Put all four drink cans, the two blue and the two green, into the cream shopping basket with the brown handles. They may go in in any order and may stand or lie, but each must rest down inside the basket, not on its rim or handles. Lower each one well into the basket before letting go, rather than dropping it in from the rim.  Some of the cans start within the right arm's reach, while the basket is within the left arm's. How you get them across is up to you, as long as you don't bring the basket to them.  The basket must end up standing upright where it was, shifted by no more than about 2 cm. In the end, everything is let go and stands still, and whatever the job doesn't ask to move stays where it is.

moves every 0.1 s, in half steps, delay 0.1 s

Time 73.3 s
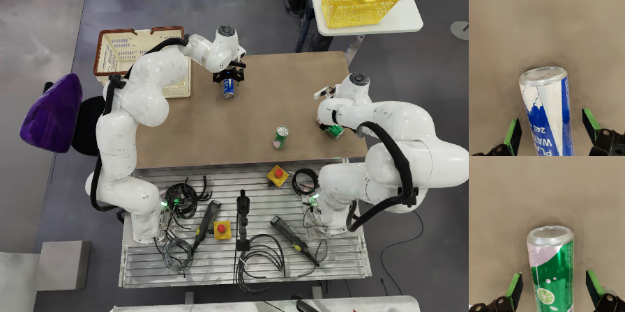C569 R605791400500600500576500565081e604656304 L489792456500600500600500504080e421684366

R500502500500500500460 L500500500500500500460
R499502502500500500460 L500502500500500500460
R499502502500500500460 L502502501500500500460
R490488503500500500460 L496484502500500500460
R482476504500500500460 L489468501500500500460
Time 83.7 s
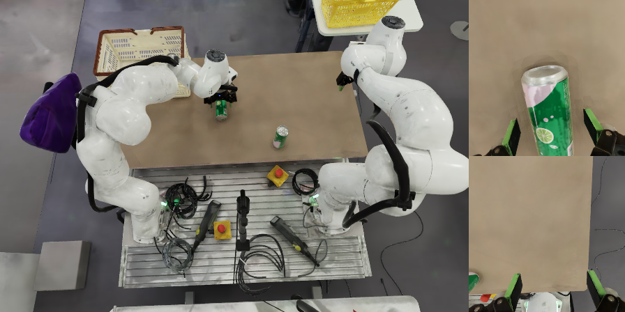C569 R616748419501600500600499505088e604657301 L480791426500600499600500506088e415667345

hold
hold
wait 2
L500502500500502500460
L500502500500502500460
L500502500500502500460
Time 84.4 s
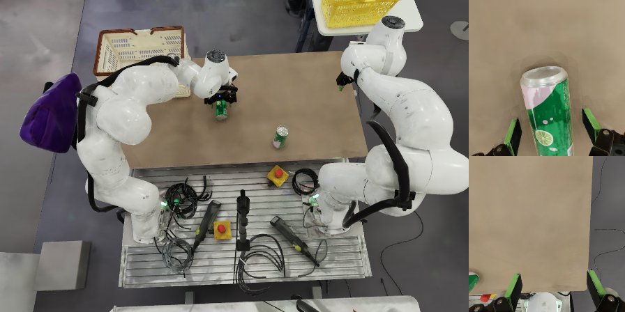C569 R616748419501600500600499505088e604657301 L480792426500600500600500505080e415667345

L500502500500500500460
L500502500500500500460
L500502500500500500460
L496484502500500500460
L489466504500500500460
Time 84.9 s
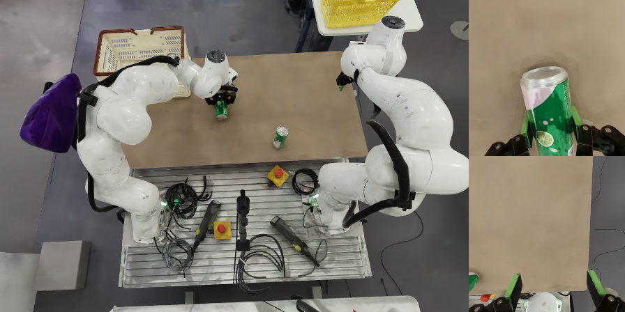C569 R616748419501600500600499505088e604657301 L480792426500600500600500505054e415666345

L477424510500500500460
L469398511
L462376513
L460370515
L454366520
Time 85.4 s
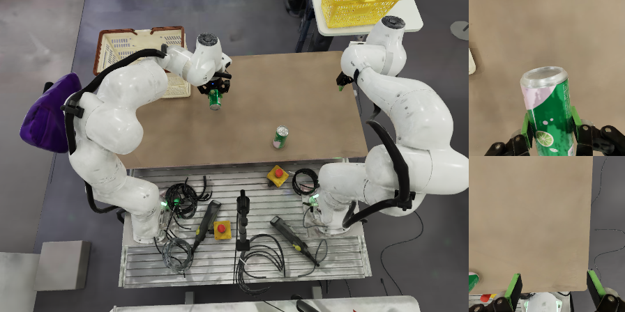C569 R616748419501600500600499505088e604657301 L472767430500600501600500505054e411662335

L450368522
L440378524
L435382528
L418398537
L405412543
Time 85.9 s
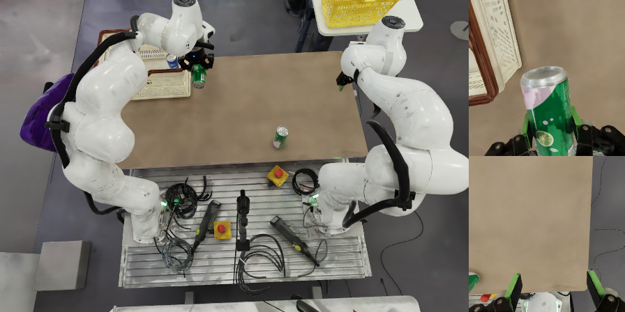C569 R616748419501600500600499505088e604657301 L457738437500600501600500505054e406659329

L390444549
L385462552
L382486557
L380498559
L379510557
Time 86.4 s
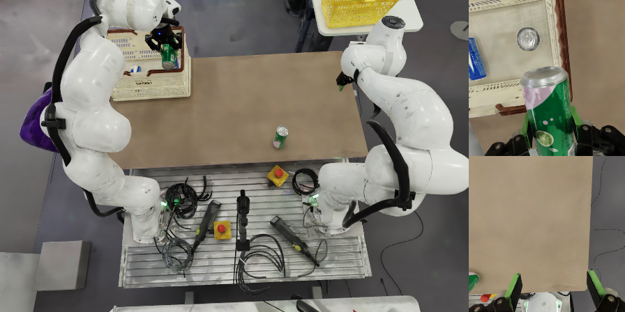C569 R616748419501600500600499505088e604657301 L427728451500600500600500506054e402660333

L379516557
L394518551
L407518547
L438510533
L457504522
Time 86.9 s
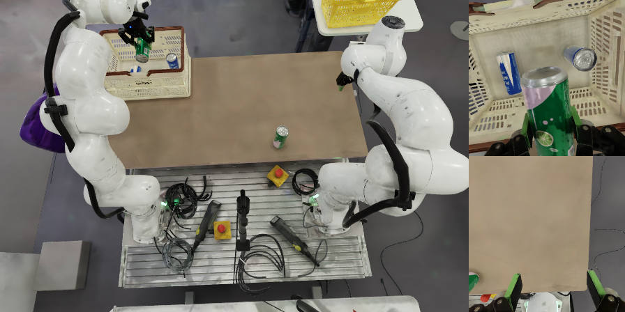C569 R616748419501600500600499505088e604657301 L399734464500600500600500506054e398664343

L484498508
L497496500
L504494498
L504494498
L501494498
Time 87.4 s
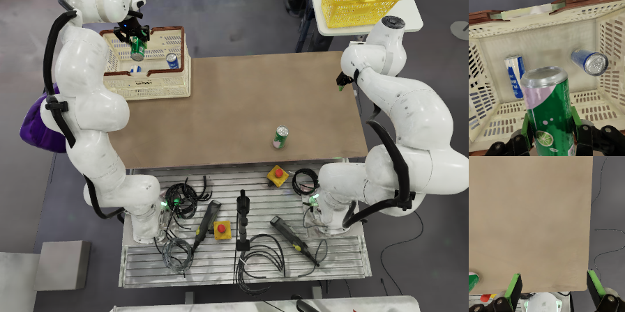C569 R616748419501600500600499505088e604657301 L395734466500600500600500505054e397665346

L501496498
hold
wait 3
L500518500500498500490
L500536500
L499574502
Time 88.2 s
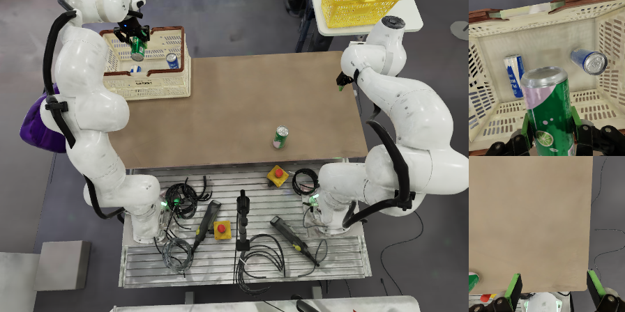C569 R616748419501600500600499505088e604657301 L395736465500600499600500506054e397665346

L499598504
L499624502
L500634503
L499636502
L499632502
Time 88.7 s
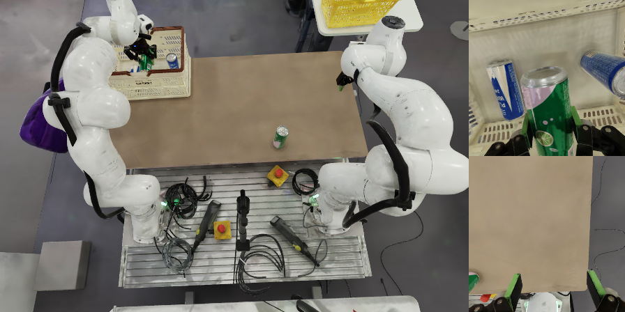C569 R616748419501600500600499505088e604657301 L395764465500600499600500506054e397667349

L499606502
L500584503
L500550503
L499536502
L497520500
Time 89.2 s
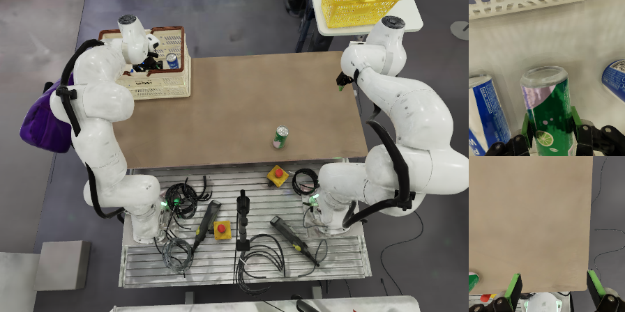C569 R616748419501600500600499505088e604657301 L395787466501600499600499506054e397672357

L497514500
L498508499
L500504500
hold
hold
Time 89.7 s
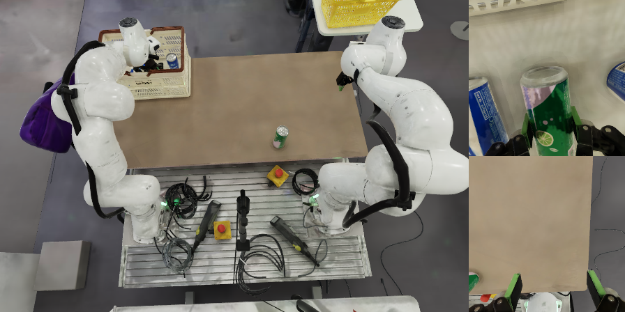C569 R616748419501600500600499505088e604657301 L395789466501600500600499506054e396672358

hold
hold
hold
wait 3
L500500500500498500520
L500500500500498500520
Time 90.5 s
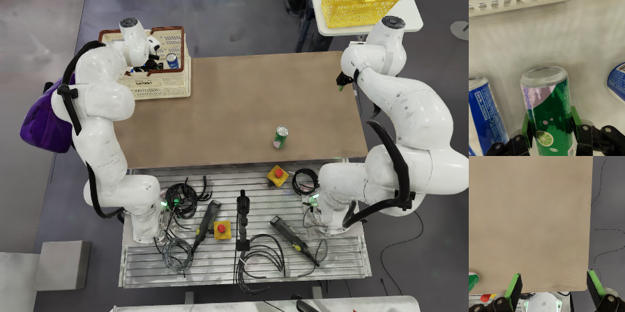C569 R616748419501600500600499505088e604657301 L395790466500600500600500506054e397672358

L500502500500500500520
L500502500500500500513
L498484499
L500464500
L501426498
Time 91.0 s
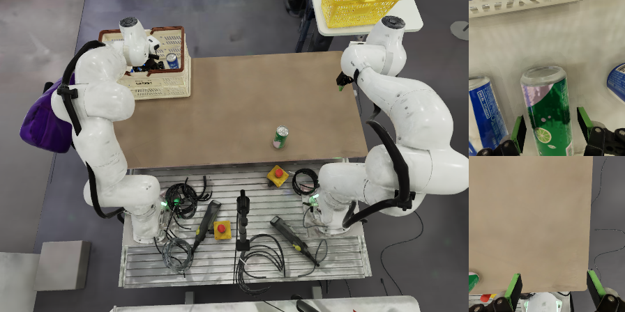C569 R616748419501600500600499505088e604657301 L395788466500600500600500507073e397672356

L501402498
L504378495
L509368492
L533370480
L551378471
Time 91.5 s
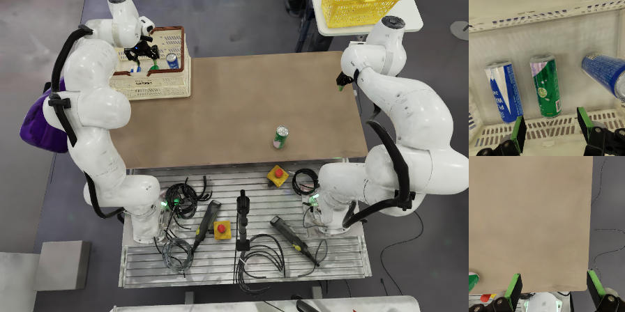C569 R616748419501600500600499505088e604657301 L396759465500600501600500507073e398666347

L581404455
L594422444
L612452435
L614470432
L618484430
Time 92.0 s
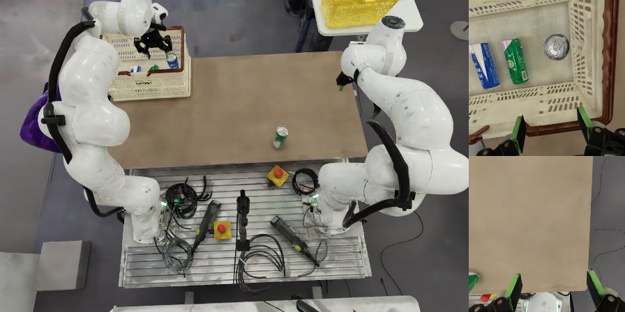C569 R616748419501600500600499505088e604657301 L419737452500600500600500506073e401660334

L618486430
L618484430
L616484431
L617484432
L618486430
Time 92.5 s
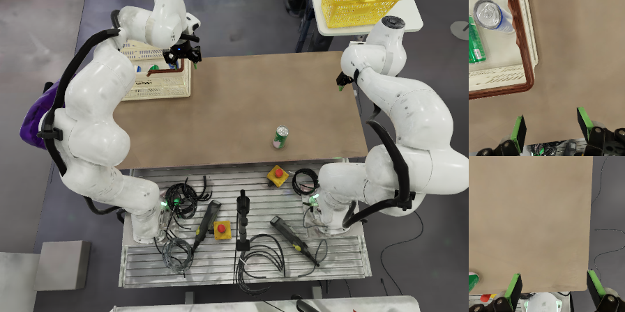C569 R616748419501600500600499505088e604657301 L451733435500600500600500506073e405658324

L618494430
L618500430
L617508432
L622514433
L619522436
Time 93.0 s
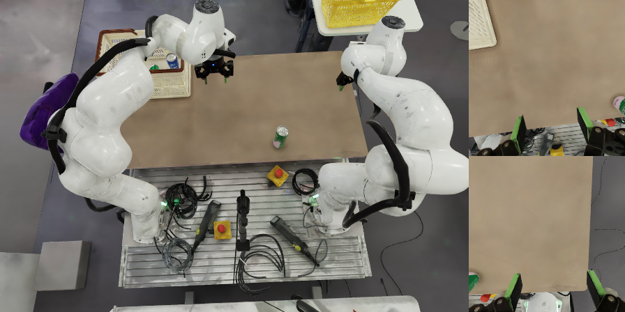C569 R616748419501600500600499505088e604657301 L482732416500600500600500506073e409658321

L618528437
L615534438
L617538439
L615542441
L615542441
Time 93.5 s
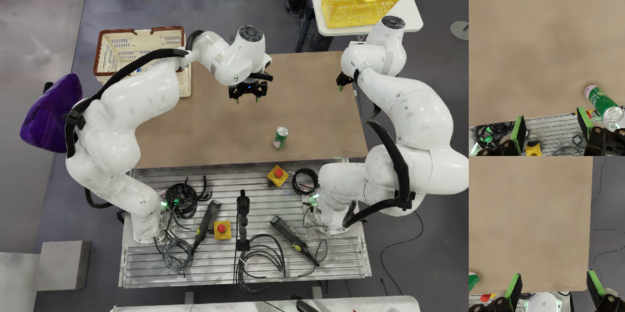C569 R616748419501600500600499505088e604657301 L512741399500600500600500506073e417661327

L615540438
L615540438
L603536446
L593532453
L565520469
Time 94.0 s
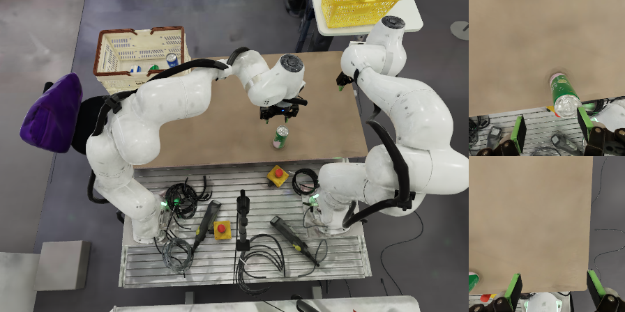C569 R616748419501600500600499505088e604657301 L541751382500600500600500506073e430668336

L544512479
L518504494
L506500499
hold
hold
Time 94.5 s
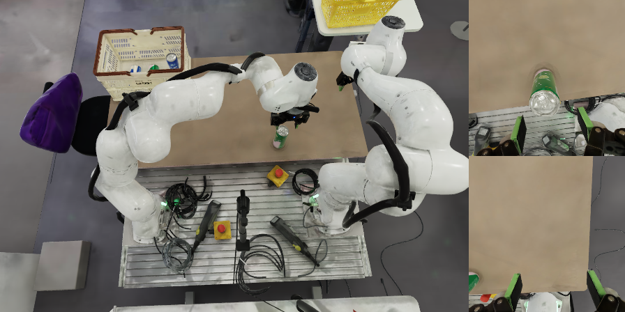C569 R616748419501600500600499505088e604657301 L549754379500600500600500507073e436672339

hold
hold
hold
L496518499500500500514
L492536497500500500514
L491562498498500499512
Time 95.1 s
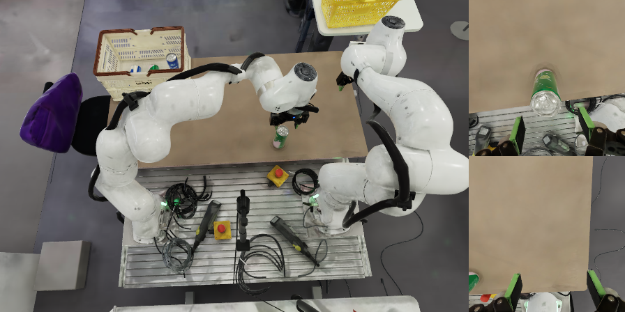C569 R616748419501600500600499505088e604657301 L548756379499600500600501507080e436672339

L493572499
L496560502
L502542501
L502520501
L502514501
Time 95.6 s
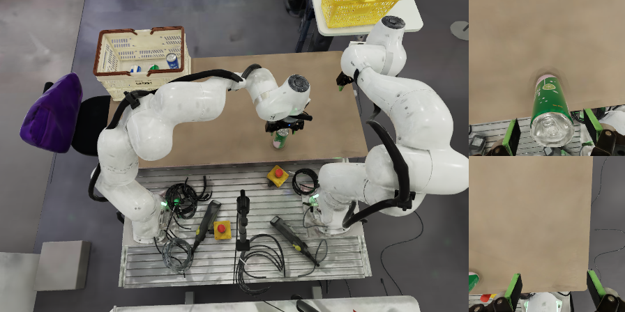C569 R616748419501600500600499505088e604657301 L546770378500600499600500507087e437673341

L502510501
L502504501
hold
hold
L502502501503500500460
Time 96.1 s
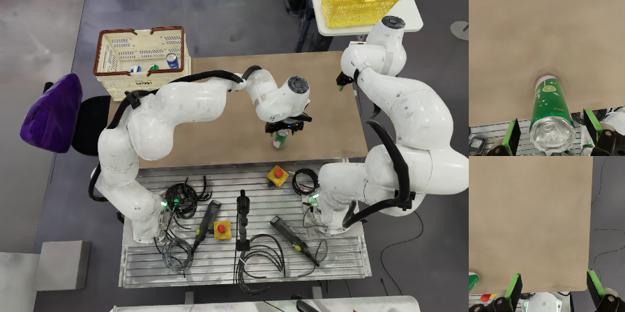C569 R616748419501600500600499505088e604657301 L547771378500600499600500507087e437673341

L500502500502500501460
L500502500500500500460
L500500500500500500460
L500500500500500500460
L501500498500502500460
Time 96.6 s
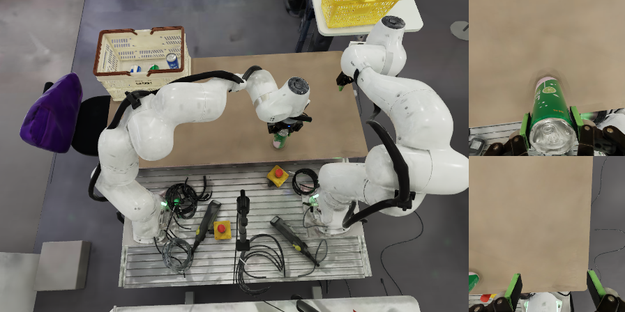C569 R616748419501600500600499505088e604657301 L547771379500600500600500507055e437673341

L492484504500500500460
L481470511500500500460
L459440523500500500460
L444424532
L423414544
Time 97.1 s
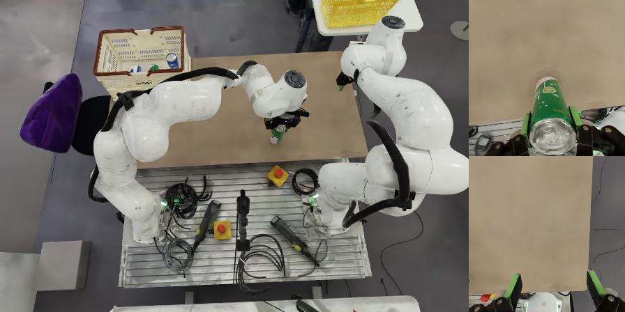C569 R616748419501600500600499505088e604657301 L541763382500600500600500507054e433670338

L412416550
L400424556
L399430558
L396440558
L395446560
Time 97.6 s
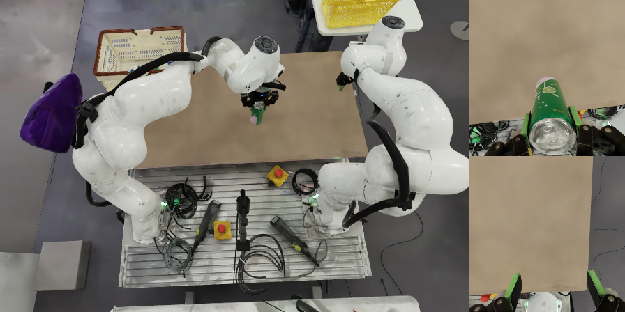C569 R616748419501600500600499505088e604657301 L515742398500600500600500507054e418662329

L392448563
L392448563
L392446563
L393448561
L395446562
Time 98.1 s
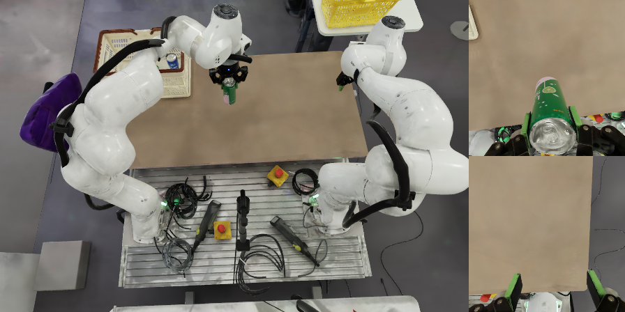C569 R616748419501600500600499505088e604657301 L489730413500600500600500507054e410659323

L397446564
L395446565
L394446564
L394448564
L394450567
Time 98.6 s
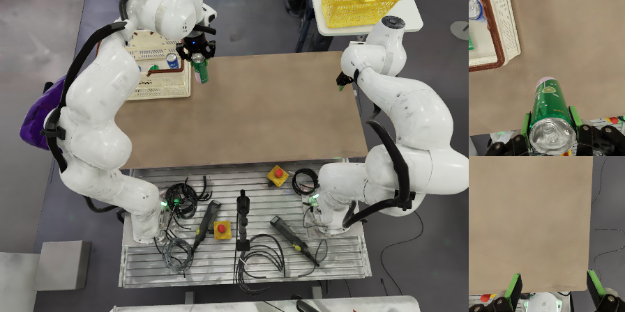C569 R616748419501600500600499505088e604657301 L461716430500600500600500507054e406658324

L392460570
L388468572
L386484571
L385496572
L399510563
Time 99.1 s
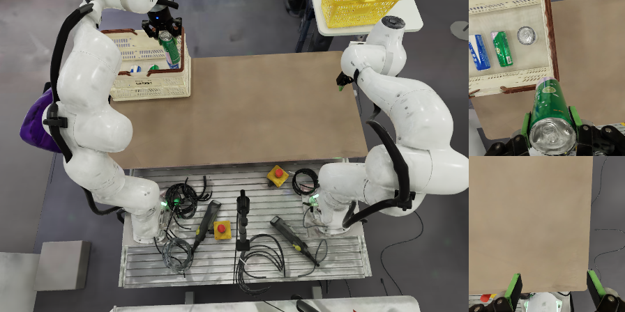C569 R616748419501600500600499505088e604657301 L431709448500600500600500507054e403660333

L412518558
L443518537
L461514528
L484504510
L496498505
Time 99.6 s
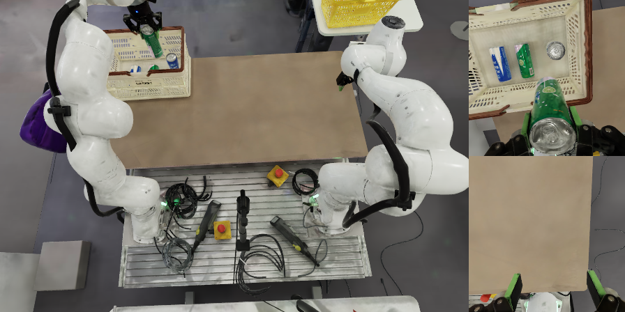C569 R616748419501600500600499505088e604657301 L413713459500600500600500507054e401663341

L502496501
hold
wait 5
L499518502
L498534499
L500574500
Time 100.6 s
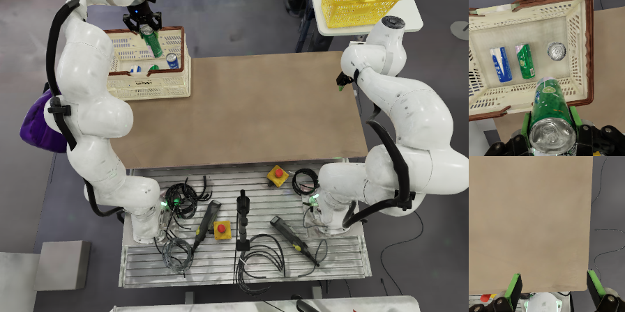C569 R616748419501600500600499505088e604657301 L414716459500600499600500507054e401663341

L500596497
L500624497
L498634499
L498634499
L497632500
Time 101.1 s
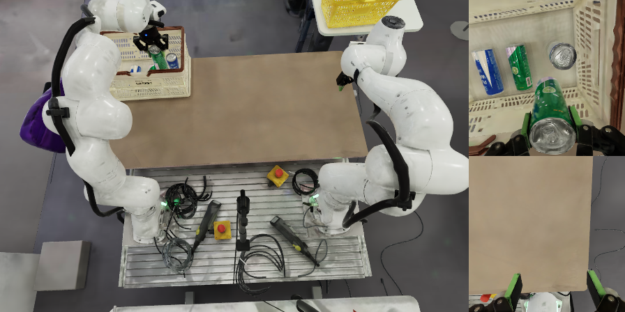C569 R616748419501600500600499505088e604657301 L414743459500600499600500506054e401663341

L499606502
L500586500
L500550500
L498534499
L498520499
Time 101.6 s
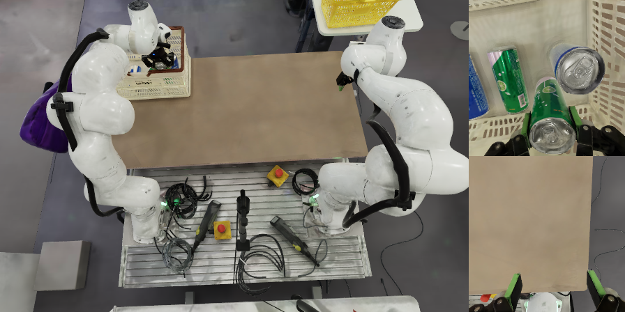C569 R616748419501600500600499505088e604657301 L414766459500600499600500506054e401665345

L498514499
L498508499
hold
hold
hold
